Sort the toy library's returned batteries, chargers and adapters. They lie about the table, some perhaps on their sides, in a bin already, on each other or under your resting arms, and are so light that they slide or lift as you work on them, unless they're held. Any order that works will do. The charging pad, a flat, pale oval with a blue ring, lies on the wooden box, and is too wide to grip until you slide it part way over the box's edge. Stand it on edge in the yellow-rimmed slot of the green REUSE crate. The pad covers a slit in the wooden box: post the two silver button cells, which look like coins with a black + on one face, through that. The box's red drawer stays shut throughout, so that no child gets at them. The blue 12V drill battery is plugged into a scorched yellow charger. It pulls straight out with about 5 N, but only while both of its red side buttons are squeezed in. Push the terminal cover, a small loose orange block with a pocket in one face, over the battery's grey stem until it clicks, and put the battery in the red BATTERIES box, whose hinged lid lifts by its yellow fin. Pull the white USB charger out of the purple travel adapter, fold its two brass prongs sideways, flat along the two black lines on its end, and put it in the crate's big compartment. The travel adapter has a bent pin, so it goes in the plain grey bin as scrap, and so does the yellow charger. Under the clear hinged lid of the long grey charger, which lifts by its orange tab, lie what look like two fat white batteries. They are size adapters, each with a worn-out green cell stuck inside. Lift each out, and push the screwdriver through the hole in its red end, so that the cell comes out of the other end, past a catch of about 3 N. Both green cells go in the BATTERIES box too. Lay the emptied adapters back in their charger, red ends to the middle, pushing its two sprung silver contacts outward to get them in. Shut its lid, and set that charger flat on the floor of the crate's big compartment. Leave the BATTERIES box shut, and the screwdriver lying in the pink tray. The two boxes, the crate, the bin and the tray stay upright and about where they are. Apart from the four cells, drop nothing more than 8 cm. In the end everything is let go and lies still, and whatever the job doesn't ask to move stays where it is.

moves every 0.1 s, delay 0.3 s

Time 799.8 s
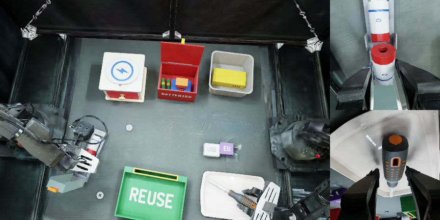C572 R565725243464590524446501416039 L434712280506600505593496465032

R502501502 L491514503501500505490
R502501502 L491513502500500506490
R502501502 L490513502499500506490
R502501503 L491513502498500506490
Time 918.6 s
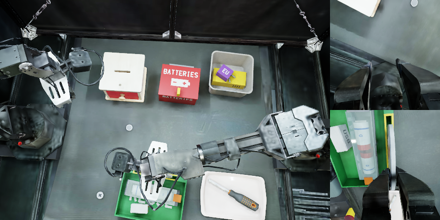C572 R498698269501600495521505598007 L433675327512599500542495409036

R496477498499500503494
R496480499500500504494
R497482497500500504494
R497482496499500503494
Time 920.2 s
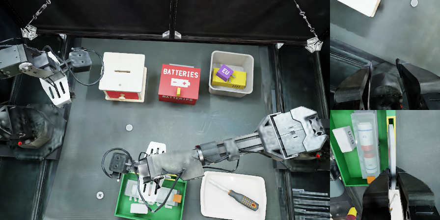C572 R496695268500600494522506597007 L433675327512599500542495409036

R501498496
R501499496
R500501496
R500500500500500500494
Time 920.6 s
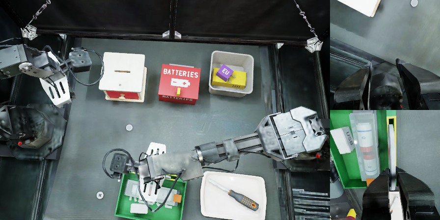C572 R496698268500600494522506597007 L433675327512599500542495409036

hold
R501499499
R501498499
R501497499
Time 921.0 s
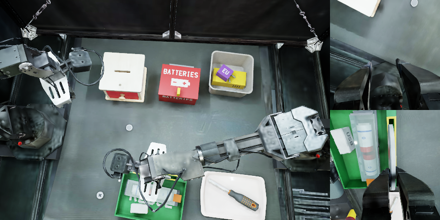C572 R496698268499600494522506597007 L433675327512599500542495409036

R501497499
R500497500
R500494500
R501491499
R501488499
R500486499
R499483498
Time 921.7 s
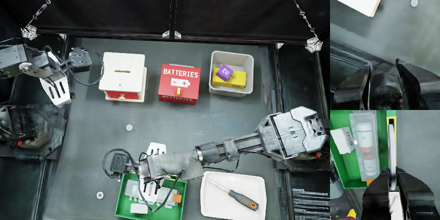C572 R496698268500600494522506597007 L433675327512599500542495409036

R497482499
R497478498499500503494
R497479499499500503494
R497479500499500503494
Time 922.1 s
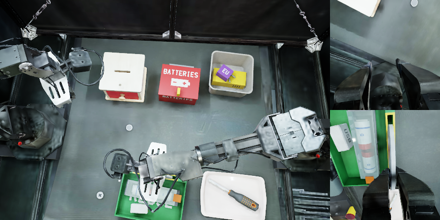C572 R498697268502600495522505598007 L433675327512599500542495409036

R497478502499500504494
R498480502500500504494
R498480504499500504494
R499481505499500504494
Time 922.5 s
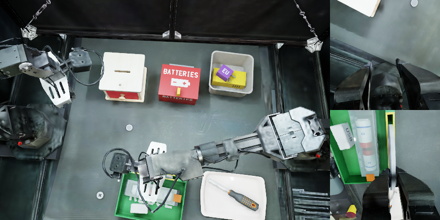C572 R498695268503600494522505597007 L433675327512599500542495409036

R500481506499500504494
R501480505499500504494
R500478504499499504494
R499478499499499505494
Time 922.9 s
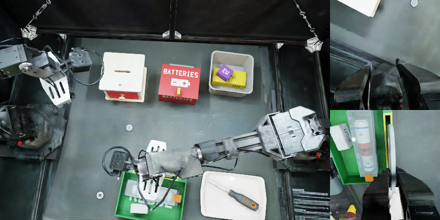C572 R498695269503600495522505597007 L433675327512599500542495409036

R499478495499499505494
R499478494499500505494
R499478493499500505494
R498479490499499504494
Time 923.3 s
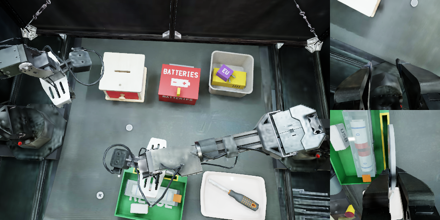C572 R498695270503600495522504597007 L433675327512599500542495409036

R498480490499499504494
R498483492499499504494
R499487493499500504494
R498490494499500504494
R499491495500500504494
R500493495500499503494
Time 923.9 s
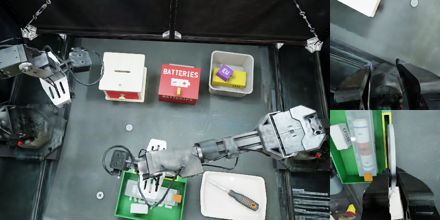C572 R498695269503600495522505597007 L433675327512599500542495409036

R501494495
R501493495499499503494
R500494495499499503494
R500495495
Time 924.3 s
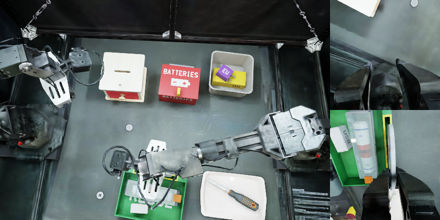C572 R497696269502600495522505597007 L433675327512599500542495409036

R500493495
R500493495
R501495496
R500496495
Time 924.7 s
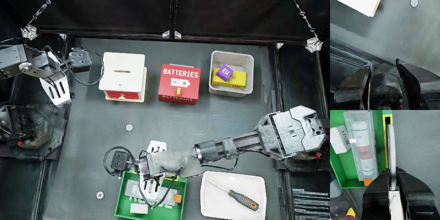C572 R497699269502600494522505597007 L433675327512599500542495409036

R500495495
R500495496
R500497496
R500497496
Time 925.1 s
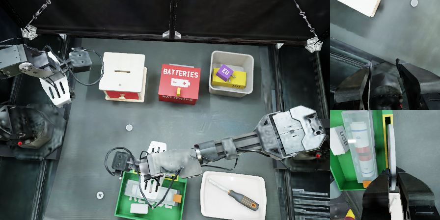C572 R497701269501600494522505597007 L433675327512599500542495409036

R500497496
R500498496
R500499496
R499499495
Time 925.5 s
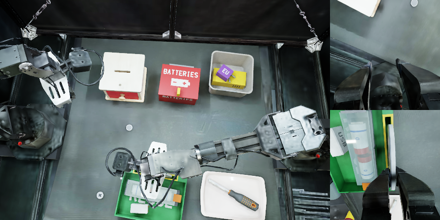C572 R497703269501600494522506597007 L433675327512599500542495409036

R500499496
R500497496
R500493496
R499492496
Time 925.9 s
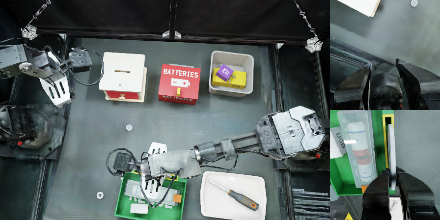C572 R497706269501600494522506597007 L433675327512599500542495409036

R499492496
R499492497
R499491496
R499491496
R499491496
R499491496
R500491496
R499491497
R499491496
R499491497
R500492496
R500492496
R499491496
R499491497
R499491497
R499491496
R500492496
R500492497
R499491496
R499491497
R499492497
R500492496
R499491497500500502526 L510511496499503504500
R499491497500500502526 L520521493498507508500
R499491496500499502519 L520519493499507508500
R499491496 L521520493499507508500
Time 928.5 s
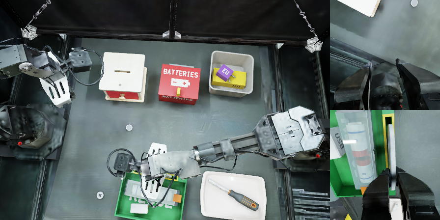C572 R497707269501600494522506597009 L433676327511599500541495409036

R499491496 L525522492498508509500
R500492496 L530525491498510510500
R500492497 L531525490498510510500
R499491496 L530526490498510511500
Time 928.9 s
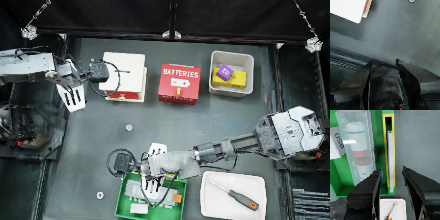C572 R497707269501600494522506597031 L439683324502600498535497406036

R500491496 L530526490498510511500
R500481497 L530526490497510511500
R502472497 L531525490497510510500
R503463497 L531525490497510510500
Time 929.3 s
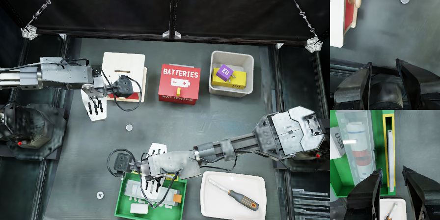C572 R497707269501600494522506597031 L449693320487599495525499403036

R510458498499497504500 L530524489497511510500
R518456499499494505500 L530525489497511511500
R525458499499493505500 L529524489498510511500
R533467500499492504500 L525522491498508508500
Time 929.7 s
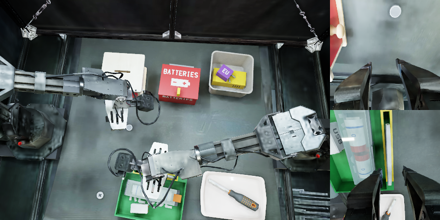C572 R499704269503600495522504597031 L461705316470595495512498401036

R538474500499491504500 L520521493498507506500
R540477501499490504500 L517520494499506505500
R541480501500490504500 L511510496499504503500
R541481502500490504500 L506501497
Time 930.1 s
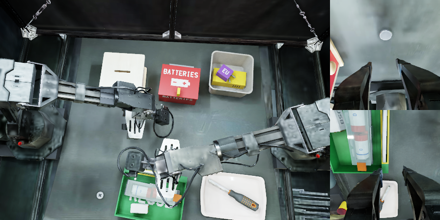C572 R508694270501600495514505599031 L471716312458590496501496400036

R542483502499490504500 L504495499
R542483503499490504500 L502494499
R541484503500491503500 L502494499
R541485502500491503500 L502494499
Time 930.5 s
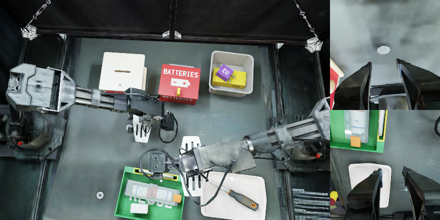C572 R522690271500600495503505600031 L474722311453588497498495400036

R542486502500490503500 L502494499
R542487503499490503500 L502494500
R542488503499490503500 L502494500
R542489503500490502500 L502494499
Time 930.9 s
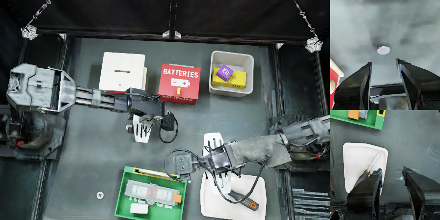C572 R536686273498600495492505600031 L474722311453588497498495400036

R541489503500490502500 L502494499
R542490503500490501500 L502494500
R543491504500491501500 L502494500
R542492503500491501500 L502494499
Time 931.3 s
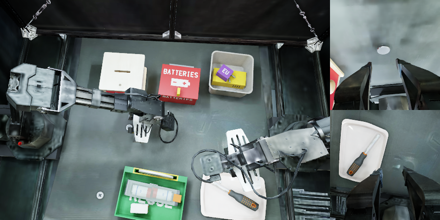C572 R549683274496600494482505598031 L474722311453588497498495400036

R537493503500492501500 L501494500
R528495502500493500500 L502495500
R523496502500494500500 L501494500
R520498501501495499500 L501494499
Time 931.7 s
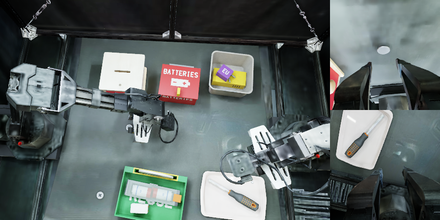C572 R564679276494600493470504595031 L474722311453588497498495400036

R518498501501495499500 L502495499
R515499500501496499500 L501494500
R512499501501497500500 L502495500
R510500500500497499500 L502495499
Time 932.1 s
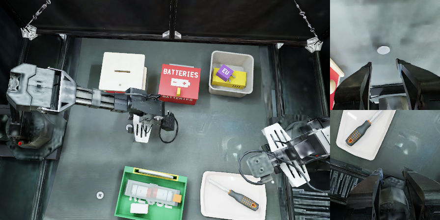C572 R572677276493600493464504593031 L474722311453588497498495400036

R509500500500497499500 L502495500
R509500500 L502495499
R509500500501497499500 L502495500
R507500499 L502495499
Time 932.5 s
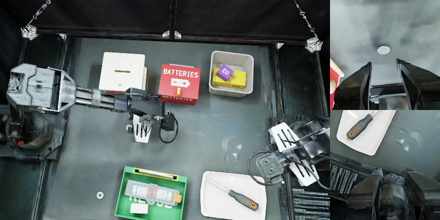C572 R576676277493599493462504592031 L474722311453588497498495400036

R504501499 L502495499
R502502499 L502495500
R502502499 L502495500
R501502500 L501495500
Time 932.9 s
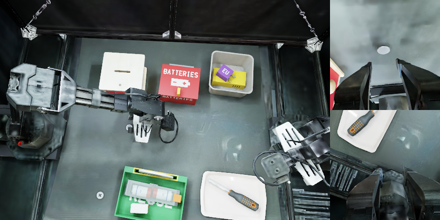C572 R578676277493599493460504591031 L474722311453588497497495400036

R501502500 L501496500
L501496499
L501496500
L501496500
R501502499 L501496500
L501496500
L500498500
hold
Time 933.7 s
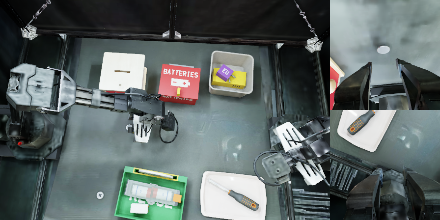C572 R579676277493600493459504591031 L474721311453588497497495400036

hold
hold
hold
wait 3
L498505500
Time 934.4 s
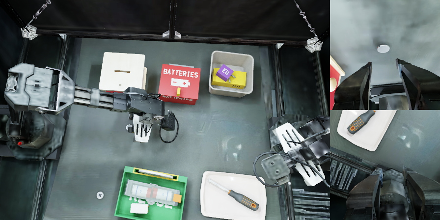C572 R579676277494600493459504591031 L474720311454589497497495400036

L496511500
L495516500
L495517500
L495514500
L495515500
L495516500
L494516500
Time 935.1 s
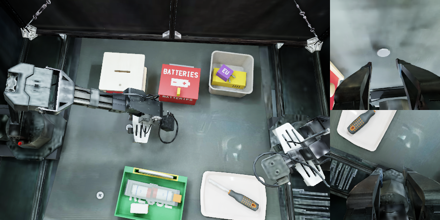C572 R579676277494600493459504591031 L474723311456590497497495400036

L495516500
L494517501
L494517500
L494514500
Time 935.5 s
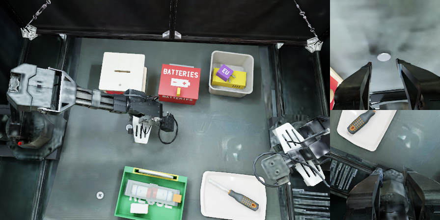C572 R579676277494600493459504591031 L474725311456590497497495400036

L494511500
L495509500
L494508500
L494508500
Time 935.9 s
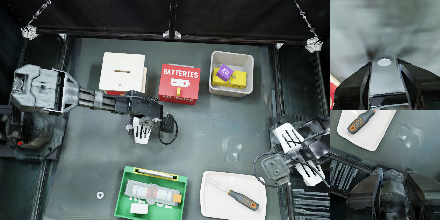C572 R579676277494600493459504591031 L474728311456590497497495400036

L495507501
L495508500
L495508500
L495508500
L495507500
L495507500
L495506500
L496506500
L497505500
L497505500
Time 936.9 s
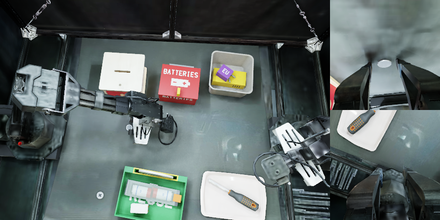C572 R579676277494600493459504591031 L474729311455589497497495400036

L497505501
L496505500
L496505500
L497505501
L497505501
L497499501
L497494501
L496495501
L497496501
L496497501
L496497501
L498499501
L499501501
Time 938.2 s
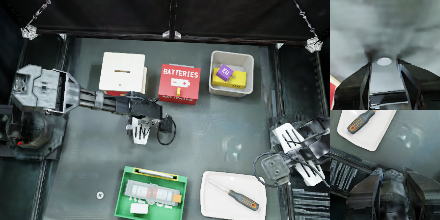C572 R579676277494600493459504591031 L472729311453588497497495400036

L499503501
L500506501
L500505501
L500505501
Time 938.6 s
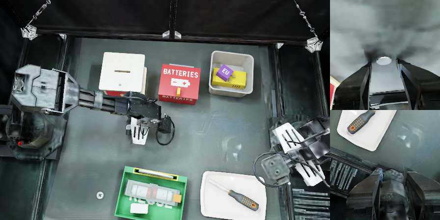C572 R579676277494600493459504591031 L471729311453588497497495400036

L500505501
L500505501
L500505501
L500505501
L500505501
L500505501
L500499501
L500494501
L501495501
L503496501
L504496501
L506497501
L506499501
L505502501
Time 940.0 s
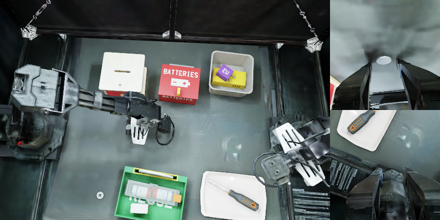C572 R579676277494600493459504591031 L471729311453588497497495400036

L504505501
L503507501
L503506501
L503505501
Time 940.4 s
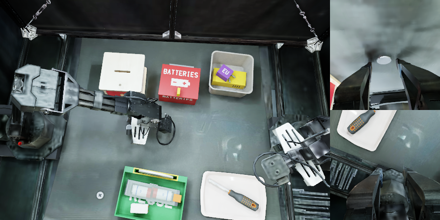C572 R579676277494600493459504591031 L472728311453588497497495400036

L503505501
L503505501
L502505501
L503505501
L503505501
L502505501
L502505501500499499478
L503505501500499499478
L502505499500499500488
L503505498499499499492
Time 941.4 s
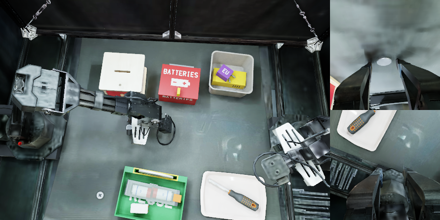C572 R579676277494600493459504591031 L472729311454589498496496400032

L502505498499499500492
L502505499500499500493
L502505498
L503505498
L503505499
L503505498
L502505498
L502505498
L502505498
L502505498
L502493498
L502481498
L502468503502496496490
L504458507505493492490
L503460513508488489490
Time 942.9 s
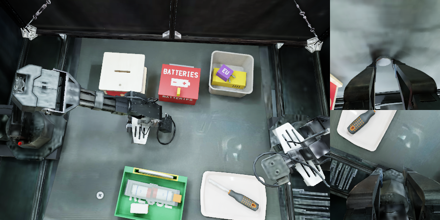C572 R579676277494600493459504591031 L472728311453588498496496400023

L499467517510485489490
L498472521511483487490
L498475523512483487490
L498476523512483487490
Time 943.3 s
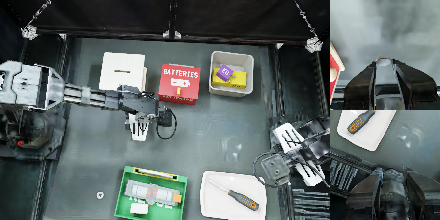C572 R579676277494600493459504591031 L473716313460592500505502400023

L498476522512483487490
L498476522511483487490
L497477523511483487490
L497478523512483487490
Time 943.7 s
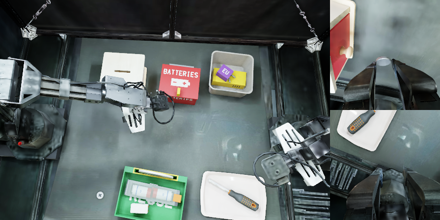C572 R579676277494600493459504591031 L471707319474596506525513404023

L497479523512483487490
L498481523511483488490
L498482524511483488490
L497486526511482488490
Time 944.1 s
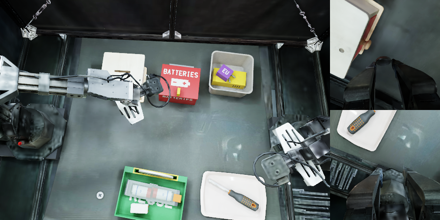C572 R579676277494600493459504591031 L470699326487598515547520414023

L497487526511482488490
L497490526510482488490
L497492527510482488490
L496494527510482488490
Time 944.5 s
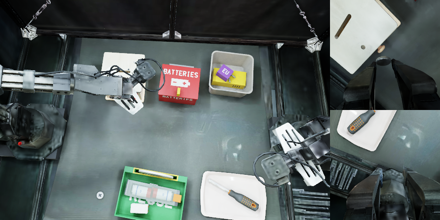C572 R579676277494600493459504591031 L469693333497597526566521428023

L496495527510482488490
L496498528509481489490
L495499528509481489490
L495499528509481489490
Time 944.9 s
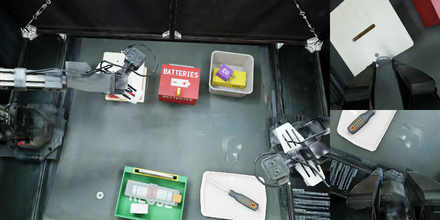C572 R579676277494600493459504591031 L467690340504593537583517447023

L495499528509481489490
L496502527508482490490
L496505524507485491490
L496506519506489494490
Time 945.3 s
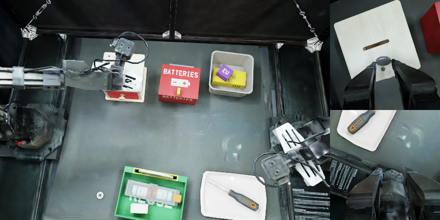C572 R579676277494600493459504591031 L466689346507589545594510466023

L496510514504493498490
L497512510502496500490
L497514508501497500490
L497513507501497500490
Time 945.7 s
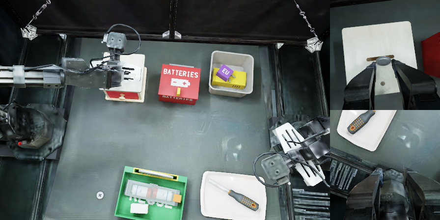C572 R579676277494600493459504591031 L464690353509584554599499486023

L497512507501497501490
L497512507501497501490
L497510507
L497507506
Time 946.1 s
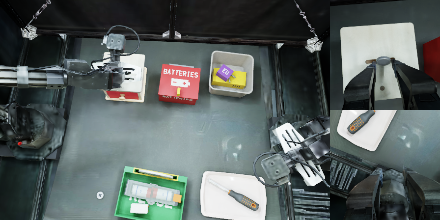C572 R579676277494600493459504591031 L464692354509583555599497488023

L497506505
L496505505
L497504505
L497505505
